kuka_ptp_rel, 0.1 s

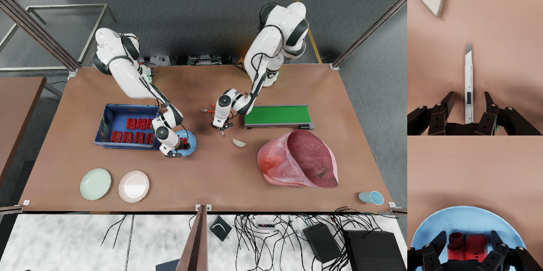R joints 22 46 9 -92 0 141 27, 594 -147 15, 0 11 -99, 3 -99 -11, 80. L joints -41 30 -3 -120 2 150 -69, 413 127 15, -1 -1 -100, 41 -91 0, 54. Camera 869 24 1056, -34 -1 -94, 0 100 -2

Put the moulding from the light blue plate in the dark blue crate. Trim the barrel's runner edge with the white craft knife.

L: PTP_REL {A1 -0.26, A2 -0.10, A3 0.27, A4 -0.13, A5 0.33, A6 0.05, A7 -0.52}
L: GRIP(54.2)
